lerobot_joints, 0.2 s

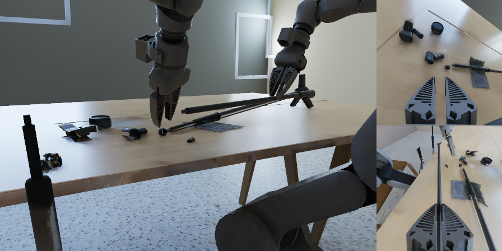R joints -65 -84 -27 -106 30 -11 72, 428 -244 108, 4 58 -81, 100 -1 4, 14. L joints 61 62 30 -115 -127 43 53, 538 157 66, 46 -32 -83, -2 -94 35, 33. Camera -95 773 206, 65 -74 -18, -75 -66 0
{"right_j1.pos": -64.6, "right_j2.pos": -83.6, "right_j3.pos": -27.3, "right_j4.pos": -106.2, "right_j5.pos": 30.1, "right_j6.pos": -11.1, "right_j7.pos": 71.9, "right_grip.pos": 12, "left_j1.pos": 60.6, "left_j2.pos": 62.1, "left_j3.pos": 30.2, "left_j4.pos": -115.5, "left_j5.pos": -127.3, "left_j6.pos": 42.6, "left_j7.pos": 52.9, "left_grip.pos": 28}

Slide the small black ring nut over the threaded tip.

{"right_j1.pos": -64.6, "right_j2.pos": -83.6, "right_j3.pos": -27.3, "right_j4.pos": -106.2, "right_j5.pos": 30.1, "right_j6.pos": -11.1, "right_j7.pos": 71.9, "right_grip.pos": 0, "left_j1.pos": 30.5, "left_j2.pos": 56.7, "left_j3.pos": 62.4, "left_j4.pos": -114.2, "left_j5.pos": -129.9, "left_j6.pos": 36.1, "left_j7.pos": 63.8, "left_grip.pos": 29}
